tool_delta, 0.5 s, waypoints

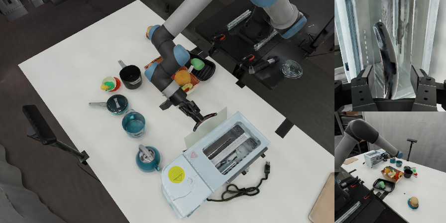R 137 846 395, 70 43 -57, -27 90 35, 43. Camera 1018, 0 89 45, 100 0 0

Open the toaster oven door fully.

R499499521499499500512
